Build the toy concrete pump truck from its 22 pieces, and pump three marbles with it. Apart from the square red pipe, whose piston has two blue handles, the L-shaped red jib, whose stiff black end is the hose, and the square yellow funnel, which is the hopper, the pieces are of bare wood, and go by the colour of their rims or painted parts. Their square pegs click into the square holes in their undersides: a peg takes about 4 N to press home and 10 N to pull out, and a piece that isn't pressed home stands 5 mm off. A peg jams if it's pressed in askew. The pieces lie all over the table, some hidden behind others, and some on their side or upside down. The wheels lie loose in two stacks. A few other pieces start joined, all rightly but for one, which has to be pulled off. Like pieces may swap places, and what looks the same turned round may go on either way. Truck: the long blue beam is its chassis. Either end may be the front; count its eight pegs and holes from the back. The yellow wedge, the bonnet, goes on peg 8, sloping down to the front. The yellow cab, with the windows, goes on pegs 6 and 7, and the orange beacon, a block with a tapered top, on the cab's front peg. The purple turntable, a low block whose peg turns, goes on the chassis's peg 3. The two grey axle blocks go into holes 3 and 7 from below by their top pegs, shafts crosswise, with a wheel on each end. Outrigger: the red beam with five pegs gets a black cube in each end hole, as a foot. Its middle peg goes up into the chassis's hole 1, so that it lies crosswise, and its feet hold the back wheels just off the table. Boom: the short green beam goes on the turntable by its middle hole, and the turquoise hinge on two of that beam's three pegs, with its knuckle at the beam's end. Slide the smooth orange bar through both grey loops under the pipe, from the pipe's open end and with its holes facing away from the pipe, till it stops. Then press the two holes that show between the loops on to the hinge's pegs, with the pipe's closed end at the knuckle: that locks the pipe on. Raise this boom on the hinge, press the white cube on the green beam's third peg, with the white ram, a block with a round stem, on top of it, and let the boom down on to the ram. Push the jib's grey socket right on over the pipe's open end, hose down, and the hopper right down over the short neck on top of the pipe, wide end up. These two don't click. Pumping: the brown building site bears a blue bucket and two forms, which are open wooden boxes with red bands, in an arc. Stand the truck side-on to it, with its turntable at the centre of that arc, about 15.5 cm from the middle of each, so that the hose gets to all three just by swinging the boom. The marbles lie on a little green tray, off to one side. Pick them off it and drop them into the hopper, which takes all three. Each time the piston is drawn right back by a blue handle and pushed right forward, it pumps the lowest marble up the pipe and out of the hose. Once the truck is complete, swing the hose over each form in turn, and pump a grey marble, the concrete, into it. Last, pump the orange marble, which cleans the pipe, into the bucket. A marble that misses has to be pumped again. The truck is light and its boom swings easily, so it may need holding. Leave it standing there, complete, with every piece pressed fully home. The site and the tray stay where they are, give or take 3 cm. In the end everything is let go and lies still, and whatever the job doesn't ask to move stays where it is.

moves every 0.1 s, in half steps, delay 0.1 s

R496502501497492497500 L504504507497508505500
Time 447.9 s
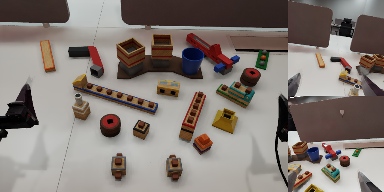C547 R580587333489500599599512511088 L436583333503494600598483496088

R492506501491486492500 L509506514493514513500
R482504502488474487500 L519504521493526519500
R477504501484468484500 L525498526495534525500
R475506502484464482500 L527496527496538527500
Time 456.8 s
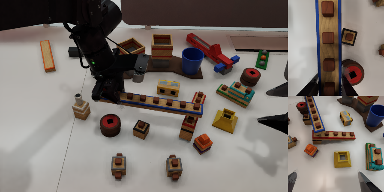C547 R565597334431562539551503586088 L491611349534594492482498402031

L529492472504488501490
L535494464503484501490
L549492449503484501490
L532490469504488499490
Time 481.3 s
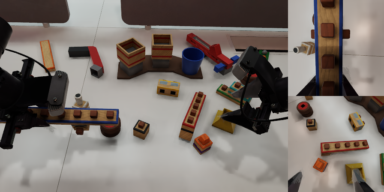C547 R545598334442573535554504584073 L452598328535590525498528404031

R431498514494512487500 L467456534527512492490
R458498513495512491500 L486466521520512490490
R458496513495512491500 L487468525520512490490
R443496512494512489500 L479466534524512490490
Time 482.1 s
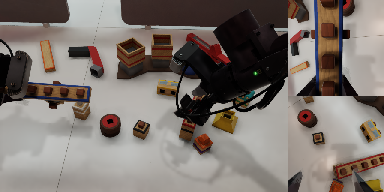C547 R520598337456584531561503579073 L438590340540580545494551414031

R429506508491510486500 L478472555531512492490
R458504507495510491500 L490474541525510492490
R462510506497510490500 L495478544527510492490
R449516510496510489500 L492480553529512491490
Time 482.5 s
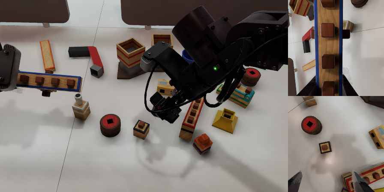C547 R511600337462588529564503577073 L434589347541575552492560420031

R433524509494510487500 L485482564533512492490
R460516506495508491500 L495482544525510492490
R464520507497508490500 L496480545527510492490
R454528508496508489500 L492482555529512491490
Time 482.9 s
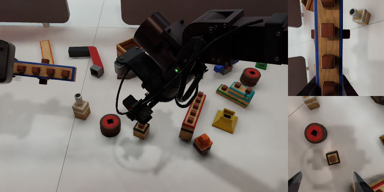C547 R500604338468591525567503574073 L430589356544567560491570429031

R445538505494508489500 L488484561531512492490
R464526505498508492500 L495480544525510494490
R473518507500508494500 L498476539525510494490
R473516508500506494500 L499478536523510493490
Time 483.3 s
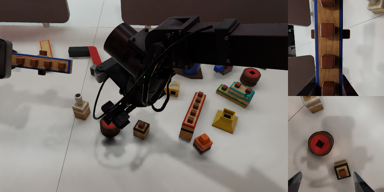C547 R491611338473594522569502572073 L426590365546559566490578438031

R475518506499504492500 L498478534521510493490
R480514504500504494500 L500476527519510494490
R487510504501504496500 L503474522517510495490
R489508506501504496500 L505476517515508495490
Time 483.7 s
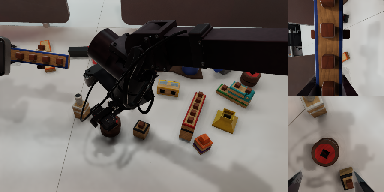C547 R486614339476595521570502571073 L424591370548554569490582443031

R489506506501504496500 L505478517515508495490
R490506503503504495500 L505478515515508495490
R490506503 L504480513513508494490
R491506505 L506478513513508494490
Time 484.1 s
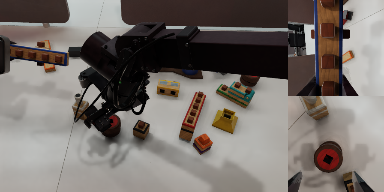C547 R483616339478596520571502570073 L423590372549551571489584447031

R495502506503502497500 L507480510511508494490
R499498504 L509476508511508494490
R501496504 L509478503509506495490
R504498505 L509476501509506495490
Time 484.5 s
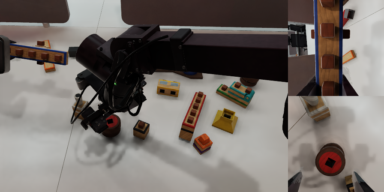C547 R482617339479596520571501570073 L423591374549550571489585448031

R504498505 L511478501507506496490
R502498506 L511478501507506496490
R501498504 L509482501507506496490
L506488500505504496490
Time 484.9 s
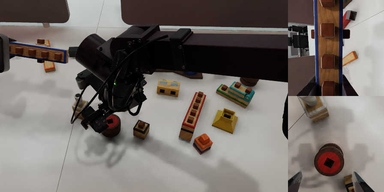C547 R483617339480596521571500570073 L424589374551547571490586450031

L502492499
hold
hold
hold
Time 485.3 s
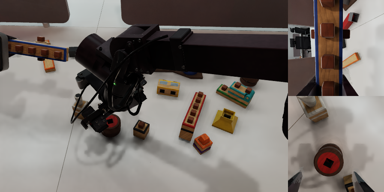C547 R483617339480596521572500570073 L424588374552546572490587451031

hold
R497514503
R494524506
R492528509
R494522508
R494518508
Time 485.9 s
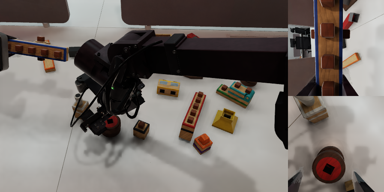C547 R482621340480596521572499570073 L424588374552546572490587451031

R496514508
R498514507
R498514507
R497518505
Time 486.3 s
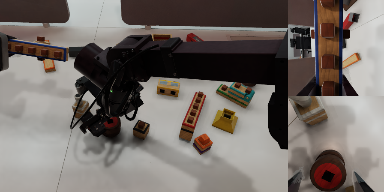C547 R481623341480596521572499570073 L424588374552546572490587451031

R497514505
R499506504500500500460
R499502504500500500460
R499500503501500502460
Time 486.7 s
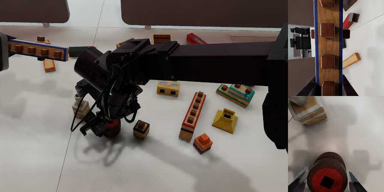C547 R481625341480596521572499570052 L424588374552546572490587451031

R501500502500500500460
R501500502500500500460
R501500502500500500460
hold
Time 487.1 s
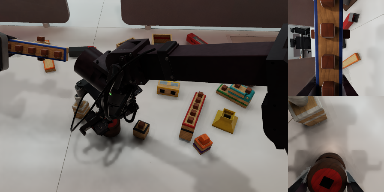C547 R481625341480596521572499569052 L424588374552546572490587451031

hold
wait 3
R505474496
R512450492
R523432501496498508490
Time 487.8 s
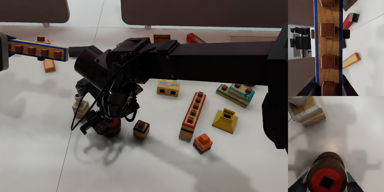C547 R482623341481596521572499569052 L424588374552546572490587451031

R531424511496496514490
R536432516495494516490
R541442518493492517490 L518502496500506500490
R541448518490488522490 L537504492500514500490
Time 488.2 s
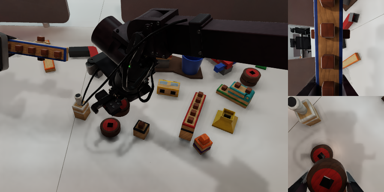C547 R488609345471594518570508571052 L424588374553546572490587451031

R543448522488488523490 L547506489501518502490
R541448525491488524490 L562510483500522500490
R541448523491488524490 L571512480500526500490
R539446523490488526490 L577512478500530500490
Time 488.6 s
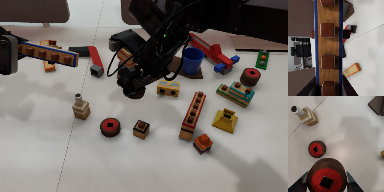C547 R498600351458590510565522573052 L435589371562546564484587453031

R539446523490488526490 L577512478501530502490
R539444523490486526490 L577512478498528501490
R538442521490486526490 L576512476498528501490
R520450529491488524490 L576514476500528500490
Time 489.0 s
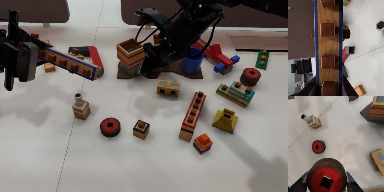C547 R506590358443582503556536574052 L450590368572546551475587457031

R505462534491488518490 L577514478500530500490
R494466535490490516490 L577516478498530501490
R497478516493492511490 L577514478498530501490
R499492496494496506490 L577512478500528500490
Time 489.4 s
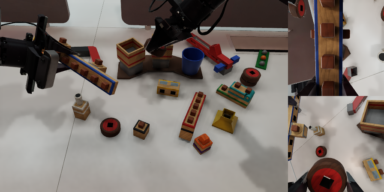C547 R507584367437577498550543575052 L465591364581547537467587463031

R494496489495496504490 L575512478500528500490
R493494492 L575512478500528500490
R493496492 L574512476499528498490
R493496492 L574512474499528498490
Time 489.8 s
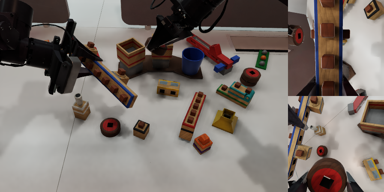C547 R507583366436577497549544575052 L479593360586546522461587470031

R496498495 L545508484500518500490
R497498497 L544506480498514501490
L557508474498514501490
L571512467498518501490
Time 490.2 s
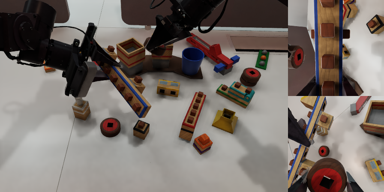C547 R507583366435576496548545575052 L490593356588546511458587474031

L561512466499510503490
L545514469
L536508474
L528504483
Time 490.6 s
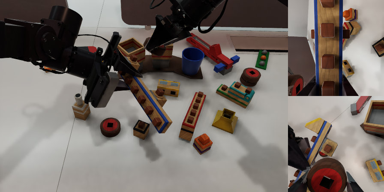C547 R507583365435576495548545575052 L501594349589546506457587476031

L523506486
L518508490
L511506494
R498504501 L504504501
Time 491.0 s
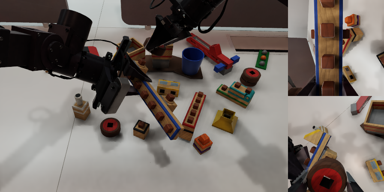C547 R507583365435576495548545575052 L504594346589546506457587476031

R494508500 L499506503
R492510501 L499506503
R490508501 L499506503
R490508503 L499506503
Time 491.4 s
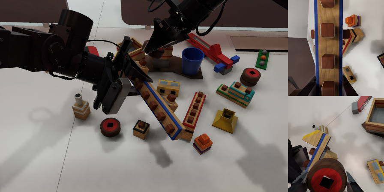C547 R505585365436576494548546575052 L504594347589546506457587476031

R491506505 L501504502
R495502504 L500502500
R499502504
R501502504
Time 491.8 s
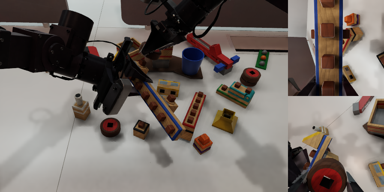C547 R504586365435576494547546575052 L504595347588547507456586476031

R501500504
R501500504
R501500504
R501498504
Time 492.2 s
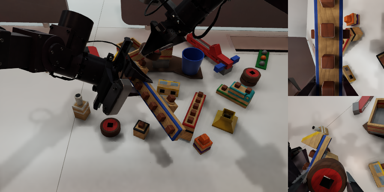C547 R504586365435576494548546575052 L504595347588547507456586476031

R501498504
hold
hold
hold
